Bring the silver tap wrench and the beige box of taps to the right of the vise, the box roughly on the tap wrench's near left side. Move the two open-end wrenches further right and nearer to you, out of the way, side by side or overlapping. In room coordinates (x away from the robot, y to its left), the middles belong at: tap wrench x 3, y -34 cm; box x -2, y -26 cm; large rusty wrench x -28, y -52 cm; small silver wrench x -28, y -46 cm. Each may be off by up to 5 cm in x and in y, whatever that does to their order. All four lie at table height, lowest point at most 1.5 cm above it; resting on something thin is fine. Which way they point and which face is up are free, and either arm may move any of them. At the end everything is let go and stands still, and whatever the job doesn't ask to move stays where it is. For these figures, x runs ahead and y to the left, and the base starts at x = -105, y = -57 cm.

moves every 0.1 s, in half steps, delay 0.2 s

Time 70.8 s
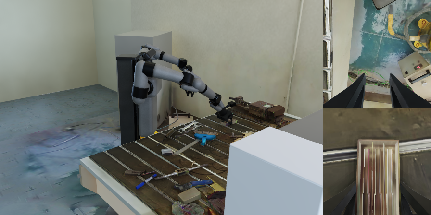C520 R618707731548582529552500415051e538618679 L555676780500600499422501562031e475599812

R502494502
R502496502
R502496502
R502496500
R502496498
R502496498
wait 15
R500498500498500500522
R500498500498500500522
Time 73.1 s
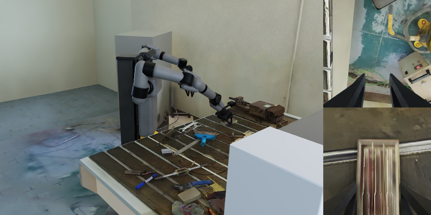C520 R618707731549582530552500415051e538618679 L555676780500600499422501562031e475599812

R500498500500500500520
R496498503
hold
hold
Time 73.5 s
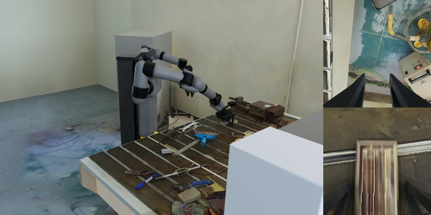C520 R619707731549582529552500414071e538617679 L555676780500600499422501562031e475599812

hold
R493478495
R486458491
R476430474
R472416453
R472432436499506496500
